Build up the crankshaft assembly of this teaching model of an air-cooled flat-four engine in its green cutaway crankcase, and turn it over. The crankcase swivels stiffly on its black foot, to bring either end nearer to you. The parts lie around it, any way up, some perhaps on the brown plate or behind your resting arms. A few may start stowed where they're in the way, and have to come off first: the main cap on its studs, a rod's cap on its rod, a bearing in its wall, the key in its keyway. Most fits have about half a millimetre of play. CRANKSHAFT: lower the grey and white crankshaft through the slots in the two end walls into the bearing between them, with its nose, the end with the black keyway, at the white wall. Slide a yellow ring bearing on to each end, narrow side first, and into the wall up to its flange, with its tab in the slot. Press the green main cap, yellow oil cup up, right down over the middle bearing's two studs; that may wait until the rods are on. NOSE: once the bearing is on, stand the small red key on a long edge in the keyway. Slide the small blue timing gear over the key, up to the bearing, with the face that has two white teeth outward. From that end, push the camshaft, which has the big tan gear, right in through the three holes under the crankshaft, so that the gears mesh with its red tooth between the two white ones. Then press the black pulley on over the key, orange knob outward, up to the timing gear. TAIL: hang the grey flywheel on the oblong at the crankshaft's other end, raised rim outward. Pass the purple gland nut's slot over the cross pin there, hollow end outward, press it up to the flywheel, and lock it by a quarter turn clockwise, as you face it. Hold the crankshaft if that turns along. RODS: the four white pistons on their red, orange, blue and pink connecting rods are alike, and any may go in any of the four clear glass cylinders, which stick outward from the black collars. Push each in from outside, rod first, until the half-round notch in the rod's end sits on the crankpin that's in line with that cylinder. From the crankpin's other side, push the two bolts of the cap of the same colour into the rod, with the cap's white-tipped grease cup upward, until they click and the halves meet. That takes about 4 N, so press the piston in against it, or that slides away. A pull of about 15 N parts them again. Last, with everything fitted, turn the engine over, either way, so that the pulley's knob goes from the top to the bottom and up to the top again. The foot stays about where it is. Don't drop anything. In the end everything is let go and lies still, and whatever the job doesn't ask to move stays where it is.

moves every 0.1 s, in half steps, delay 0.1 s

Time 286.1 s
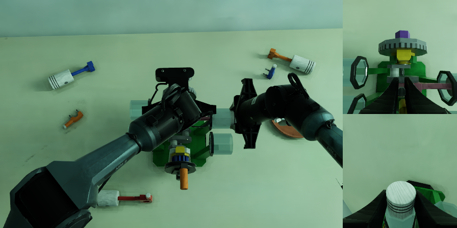C563 R541686339475593527500528404040 L505678341499590545600501502010

R496500499 L546494495501504490490
R496500501 L546494495502504488490
R496500501 L552494497502506488490
R496500499 L556494496504506485490
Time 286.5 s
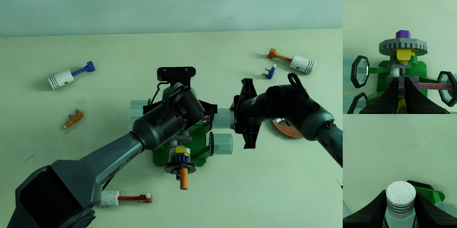C563 R541686339475593527500528404040 L505678341496590544600503503010

R496500499 L556494496504506485490
R496500499 L556494496506506483490
R496500499 L554492496506506483490
R496500499 L554494496505506481490
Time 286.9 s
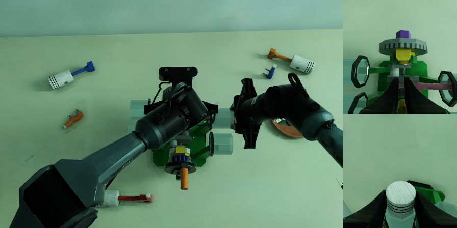C563 R541686339475593527500528404040 L506678341494590543600505502010

R496500501 L554494496503506481490
R496500499 L554494496503506481490
R496500499 L554494498505506481490
R496500499 L554494496505506481490
R496500499 L554494496505506481490
